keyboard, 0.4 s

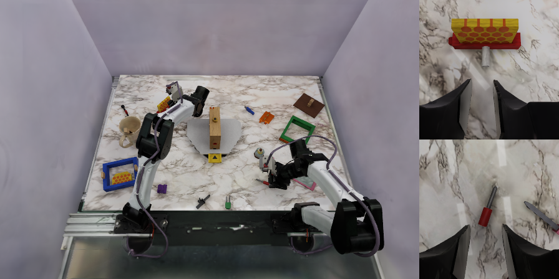R 257 913 326, -62 78 6, 9 -1 100, 42. L -162 904 674, -68 50 54, 62 0 79, 27. Camera 951, 1 87 50, 100 -1 0

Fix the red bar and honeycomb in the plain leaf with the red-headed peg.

R> a5 f7 w1 x1 L> a1 f2 s1
